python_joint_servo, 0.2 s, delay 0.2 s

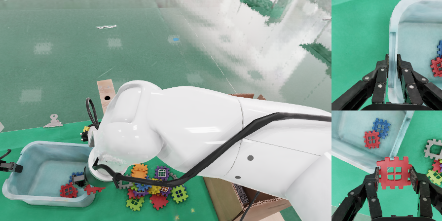R joints 98 -80 -79 82 -116 -77 154, 450 39 172, 22 26 -94, 13 -96 -24, 50. L joints -94 63 65 -32 103 64 -75, 566 282 108, 28 -14 -95, -26 -96 7, 13. Camera 222 -55 745, 60 -22 -77, -23 -97 10
right.servo_j([1.719, -1.402, -1.379, 1.425, -2.022, -1.351, 2.693])
right.gripper.move(0.050)
left.servo_j([-1.632, 1.095, 1.134, -0.563, 1.791, 1.116, -1.304])
left.gripper.move(0.013)

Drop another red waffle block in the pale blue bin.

right.servo_j([1.651, -1.377, -1.336, 1.397, -2.068, -1.148, 2.583])
right.gripper.move(0.039)
left.gripper.move(0.003)
